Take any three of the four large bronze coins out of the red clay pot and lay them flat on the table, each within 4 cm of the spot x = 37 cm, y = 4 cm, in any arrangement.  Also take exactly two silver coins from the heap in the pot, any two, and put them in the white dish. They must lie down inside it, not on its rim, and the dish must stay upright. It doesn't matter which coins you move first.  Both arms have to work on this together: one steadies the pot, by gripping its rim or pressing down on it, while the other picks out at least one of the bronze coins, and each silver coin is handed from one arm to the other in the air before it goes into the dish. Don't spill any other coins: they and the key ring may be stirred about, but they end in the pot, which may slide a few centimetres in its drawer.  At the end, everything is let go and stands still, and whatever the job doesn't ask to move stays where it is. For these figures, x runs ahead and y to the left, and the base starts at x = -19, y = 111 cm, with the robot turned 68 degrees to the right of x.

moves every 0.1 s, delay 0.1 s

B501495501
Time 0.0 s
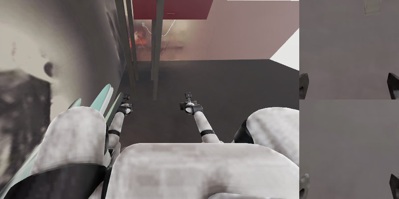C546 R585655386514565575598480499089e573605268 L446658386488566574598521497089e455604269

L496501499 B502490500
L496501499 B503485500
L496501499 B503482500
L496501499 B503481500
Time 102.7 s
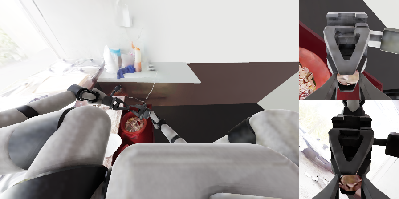C544 R467603339409458500530435570023e549603274 L469604338589545495529436429025e407546262

L500499499500500499514
L501499500500500500510
hold
hold
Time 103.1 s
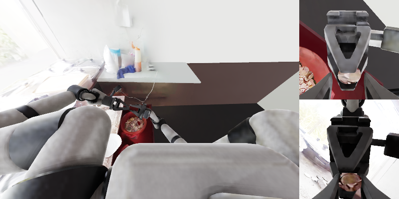C544 R467603339409459500529435570023e553604271 L469604338589546495529436429036e406544262

hold
R510505494499499495500 L490493501501502504500
R520510487497499490500 L480487503503504509500
R516510478495498485500 L485489505506507515500
R504510472494498482500 L495495506507509517500
R497504469495497482500 L506498503506510516500
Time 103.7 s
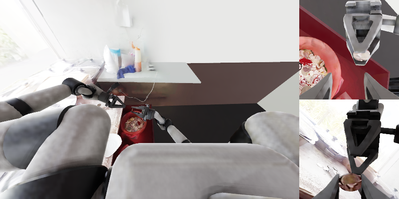C544 R471604332403478501515435574023e564606262 L463602340577564492535448422036e407542263

R497503471495497481500 L509498504506509515500
R498505472494497480500 L508497504506509516500
R498505471495497481500 L508498503506509516500
R496505472495497481500 L507497504506510516500
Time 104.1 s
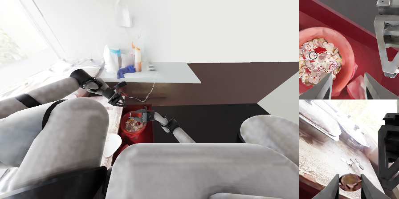C544 R470604323400500499499439579023e573606254 L465602341561579490536462415036e408544267

R495505474495498481500 L507497505506510516500
R494504476495498481500 L507497505506509516500
R493504477495497481500 L508496505507509517500
R491505479495497481500 L507496505507509517500
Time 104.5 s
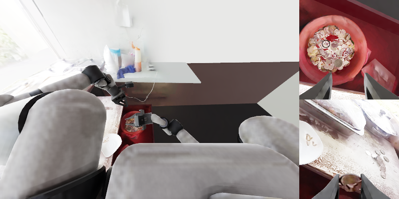C544 R466607311405530494479450584023e578604253 L466603343536593491531479407036e411543272

R490503483496498482500 L507495506506509516500
R487503485496498482500 L507495506506509516500
R486504487496498481500e493493530 L507494506507509516500e512481516
R484502489496498482500e487492536 L506494507507509517500e513479516
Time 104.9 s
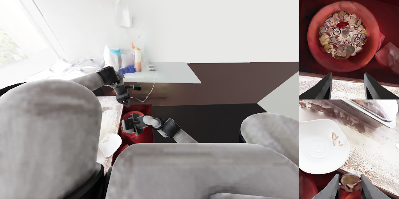C544 R461609304416553487465465587023e575602260 L469604344512599494522492403036e415540278

R483503491497498482500 L503493511508508517500
R481506492496498482500 L502493509506505510500
R480505491496497482500 L503496503502502503500
R488501497499498489500
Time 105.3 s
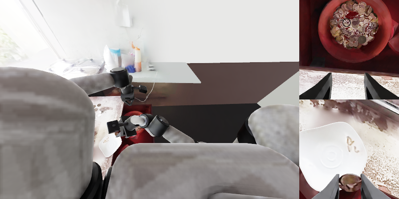C544 R455612299432570481455480587023e568599272 L470602346501600501516500401036e418535282

R489499498499499491500 Le502491501
R490504496498499489500 L498500500e502490501
R486502493498498489500 L499498501
R491498498500499494500 L500498501
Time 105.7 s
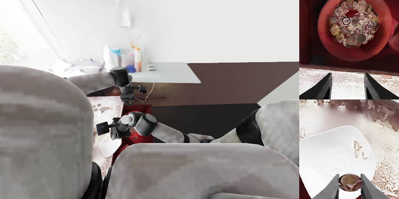C544 R451614297441578477452489587023e561596279 L469602346500600500517500401036e418534282

R493500499500499495500e490488518
R495502498499499494500e490486519
R493502497498499494500
R492499497499499495500
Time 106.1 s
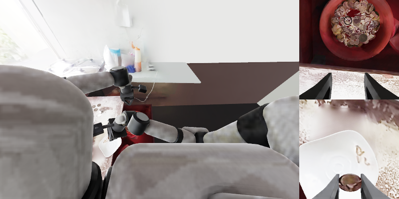C544 R449615297448582476451494587023e555592286 L469602346500600501517500401036e418533282

R493502494498499494500
R494502495498499494500
R496500497499499496500e492486515
R498499498e497489511
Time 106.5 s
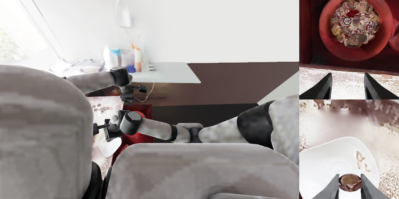C544 R447615294453584473450500587023e551590289 L469602346500600500517500401036e418533282

hold
hold
hold
hold
hold
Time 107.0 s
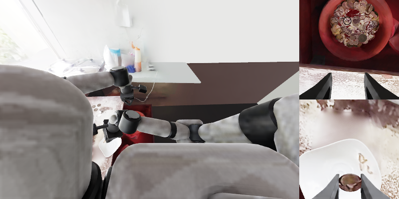C544 R447615294454585473450500586023e551588291 L469602346500600500517500401036e418533282

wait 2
R500506501
R500511501
R501513500
R502511499
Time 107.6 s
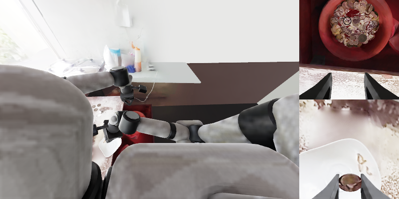C544 R447618295454585474450499586023e551589290 L469602346500600500517500401036e418533282

R502510499
R501509500
R501509500e503499501
R501508500e503499501
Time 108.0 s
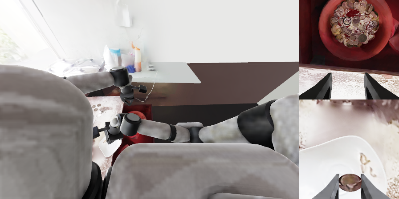C544 R447622295454585474450499587023e552590289 L469602346500600500517500401036e418533282

R502507499
R502503500500499500514
R501501500499499500510
R501501500499500500506
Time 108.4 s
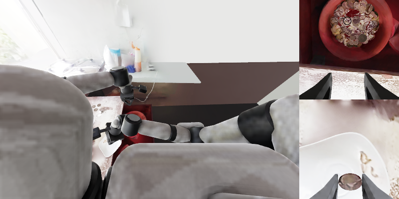C544 R447623295454585474450499586032e553590289 L469602346500600500517500401036e418533282

hold
hold
hold
hold
hold
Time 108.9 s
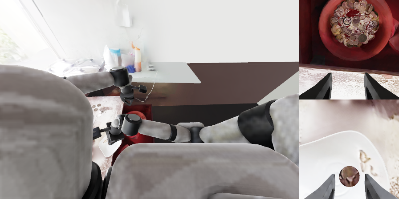C544 R447623295454585474450499587032e553589289 L469602346500600500517500401036e418533282

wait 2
R502484500 L500503500500505500500
R503469501 L501506499499511500500
R504460502 L499508499499513501500
R515469501501503503500 L496508499499512501506
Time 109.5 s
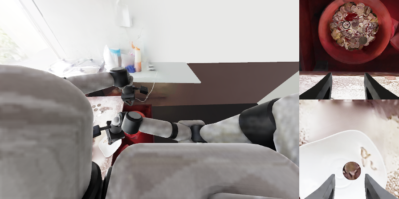C544 R449613295453584474450499587032e556588290 L471604346501600500501500400037e418533281

R528479501500507505500 L497508498499513501506
R534491501499509505500 L497508497498512501500
R535499504499510505500 L497508497498512502500
R537501502499510506500e544508476 L497508498499512502500
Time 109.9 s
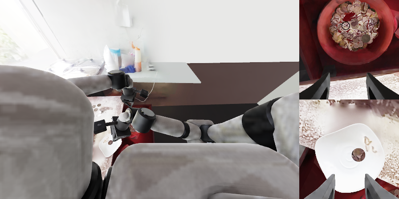C544 R461608295443580478460496592032e568589286 L471607346500600499482499402041e417533280

R538503501499510506500e546506471 L497508497499513501500e500495498
R539504501499510506500 L496508497498512501490e500495498
R538504501498510507500 L497507500499512501490
R538504502498510507500 L499505501500513501494
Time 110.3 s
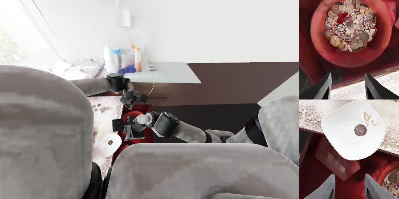C544 R474608296434573485472494596032e584586279 L471610345500600497467497406030e417532279

R537506508499509505500 L498506500500513501500
R542503522501511505500e559429508 L498507499499513501500
R544506527501512504500e547443492 L496509498499512502500
R534507525500509504500 L497509498499512502500
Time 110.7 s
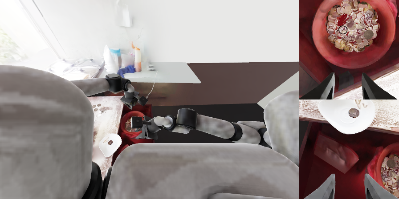C544 R487609301425566493485493599032e604570277 L472612345499600498450497414030e417533280

R529509527499509504500 L498509497498513502500
R527509529499509504500 L498509497498513502500
R525510525498508504514e512476495 L499508498499513501500
R523510528498507504514e509476501 L499508498499513501500
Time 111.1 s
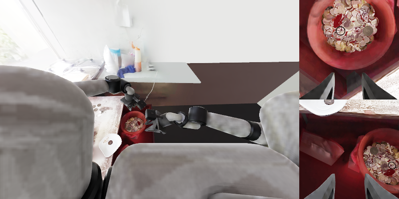C544 R496611311419559501497494600037e612561272 L472615344497600496435495424030e417534280

R524507532500507504509 L498508499499513501500
R522504533501507505500 L500507500499513501500
R522507529499507505500 L500507500500513501500
R522510528498507504500e502494500 L500507500500513501500
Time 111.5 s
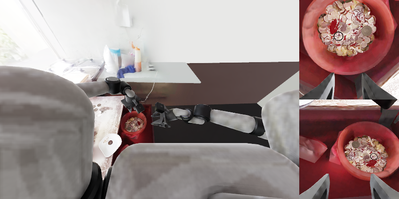C544 R505613324416553509507494600045e614556272 L472619343495600495422493438030e418536281

R522508528498507504500e501495501 L499507500500513501500
R522506529499507505500 L500507502500513501500
R521505530499507505500 L500507502500513501500
R521509527498507505500 L500506503500513501500
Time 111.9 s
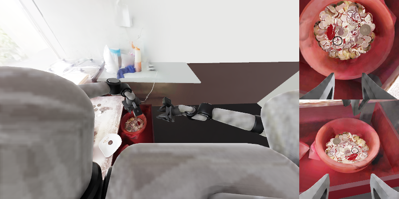C544 R514615337414547518518496598045e614556272 L472622342493600494411491454030e419538283

R520508527498506505500 L501506502500513500500
R519506528499506506500 L501506503501513500500
R510504515499503504500 L501508502500515500500
R501503502 L501509502500518501500
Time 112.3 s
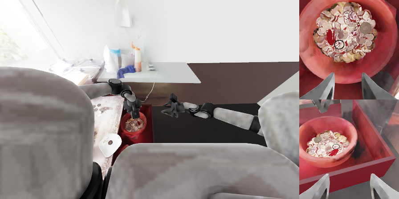C544 R523618348413543525527498596045e614558272 L472626341492599495403490477030e421541285

R497500498 L501510502500520501500
R497499498 L502510502500520500500
R497499498 L502510502500519500500
R497500498 L502510502500519501500
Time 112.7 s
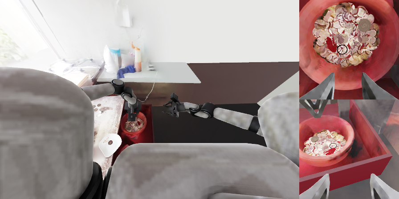C544 R523618348413543524526499596045e614559272 L472630341490599496401490502030e423544288

R498500498 L502510502499519501500
L502510502499519500500
L503511502500519500500
L503514501500519500500
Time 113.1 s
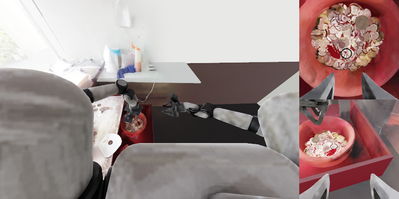C544 R522618347413542524526499597045e614559272 L473634341488599497405489529030e427549291

L503524500500513500500
L501533501500507500500
L501536499499504500500
L501523499
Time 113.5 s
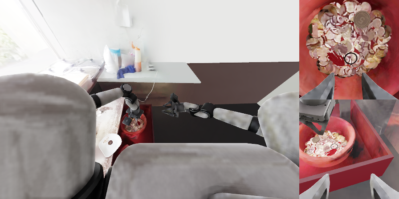C544 R522618347413542524526499597045e614559272 L473646340488599498410490543030e430558292

L502517500e506506502
L500516503e505504502
L498517504
L501515503
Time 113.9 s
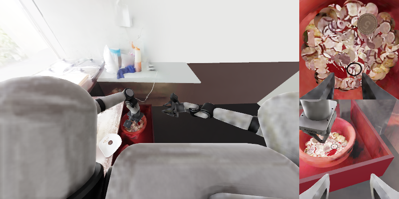C544 R522618347413542524526499597045e614559272 L473652340487599497411490544030e432562292

L501513501
L500509504
L500507505
L500507504e503498503
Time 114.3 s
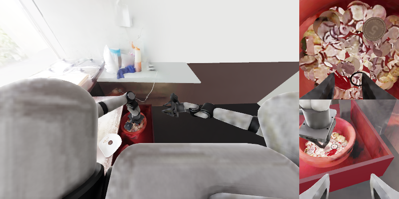C544 R522618347413542524526499597045e614559272 L473656340488599497411490544030e434565292

L500508503e503497503
L499507504
L500504506
L501502504
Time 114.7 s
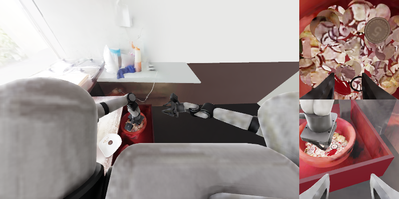C544 R522618347413542524526499597045e614559272 L474658340488599497410490543030e434565293

L500500504
L499500504
L499500504
L499500503
hold
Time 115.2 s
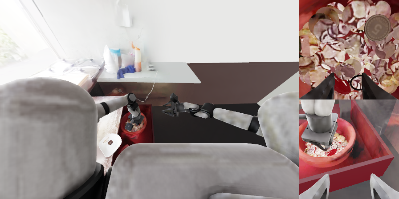C544 R522618347413542524526499597045e614559272 L474659341488599498410490543030e435565293

hold
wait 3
L501501501
L503503501
L502505500
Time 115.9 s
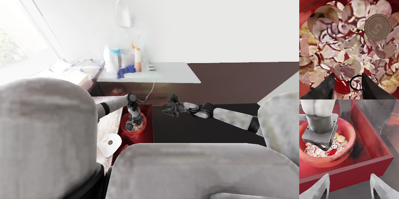C544 R522618347413542524526499597045e614559272 L474660341487599499410489543030e435566293

L502507500
L501506499
L501504500
L501503501
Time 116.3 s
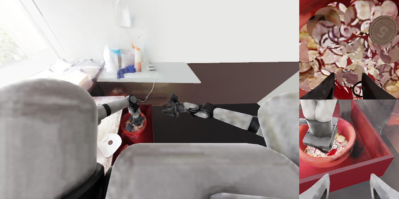C544 R522618347413542524526499597045e614559272 L474662340487599498411489544030e436567293

L501502502
hold
Le500495502
Le500495502
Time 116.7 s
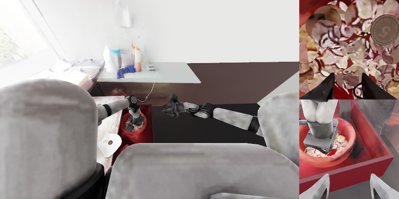C544 R522618347413542524526499597045e614559272 L474663341488599499410489543030e436567293

hold
hold
hold
hold
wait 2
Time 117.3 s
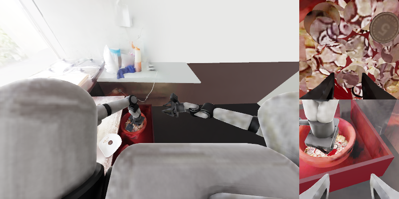C544 R522618347413542524526499597045e614559272 L474662341488599499410489543030e437567293

hold
L500499500500500500488
L500499500500500500488
L500499500500500500493
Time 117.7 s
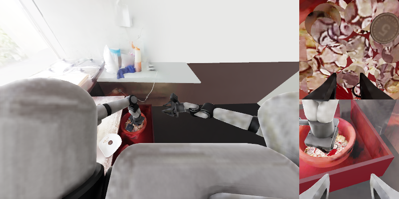C544 R522618347413542524526499597045e614559272 L474662341488599498410490543024e437567294

L500500500500500500495
L499500500501500500495
L499500500501500500495
L500497499500500500505
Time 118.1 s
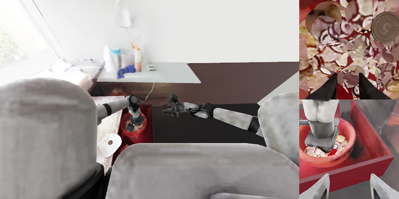C544 R522618347413542524526499597045e614559272 L474662341488599499410490542024e436566294

L500494500
L499485499
L497476501
L496472502
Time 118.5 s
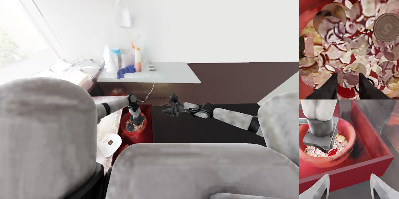C544 R522618347413542524526499597045e614559272 L475658341490599498410491542024e435564294

L494472502
L495483500
L495493500
L497499498
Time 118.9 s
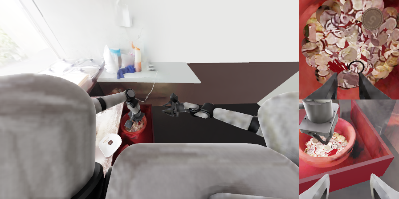C544 R522618347413542524526499597045e614559272 L474651342489599499410490541024e433559294

L498499498
L499499498
L499499498
L499499498
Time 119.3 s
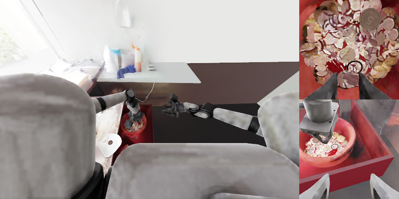C544 R522618347413542524526499597045e614559272 L474651342488599499410490542024e432559294

hold
hold
hold
hold
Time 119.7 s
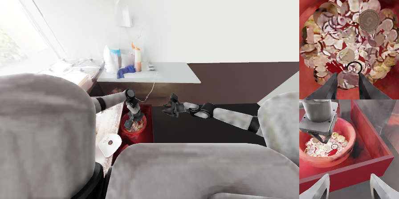C544 R522618347413542524526499597045e614559272 L474650341488599498410490542024e432556294

hold
L500485500
L500470500
L499459504
L497470508
L496478504497493501500
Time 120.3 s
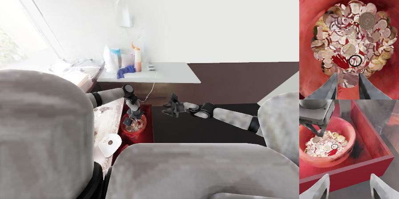C544 R522618347412542524526499597045e614559272 L474639341489599499410490543024e430551294

L497480499492485500500
L495481504492481499500
L497484510494481499500
L498490505492482499500
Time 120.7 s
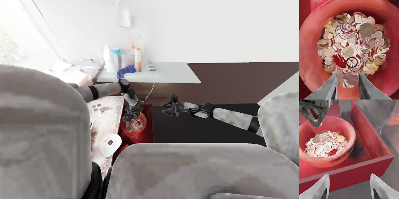C544 R522618347412542524526499597045e614559272 L473633339493598481402497520024e431544296

L499491503491482499500
L499490505492482499500
L498489506493482499500
L498491505492481499500
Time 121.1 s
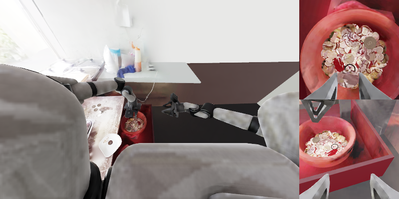C544 R522618347412542524526499597045e614559272 L473630338502594467400501497024e433541297

L497492504491481499500
L498491504492482499500
L498490504492482500500
L497491503491482500500
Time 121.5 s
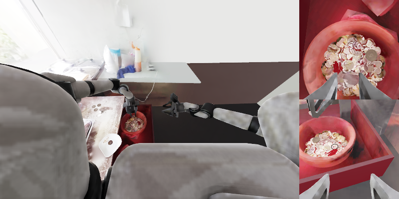C544 R522618347412542524526499597045e614559272 L473626338514589456404501473024e434540298

L496491503491481500500
L496492503491481499500
L495491503491481500500
L493492503491481500500
